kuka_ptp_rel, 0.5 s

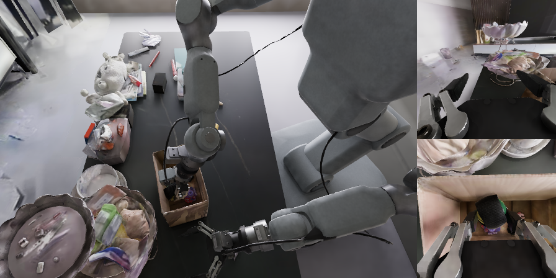R joints 1 71 -75 81 130 -1 59, 505 -12 95, 35 -2 -94, -9 -100 -1, 55. L joints 76 -75 -21 -90 -15 -4 1, 535 208 180, 95 -15 -26, -14 -99 3, 100. Camera 502 323 894, -20 -52 -83, -94 35 0

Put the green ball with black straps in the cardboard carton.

R: PTP_REL {A1 -3.19, A2 0.95, A3 1.34, A4 -3.54, A5 -2.80, A6 -0.96, A7 -1.57}
R: GRIP(14.8)
L: GRIP(100.4)
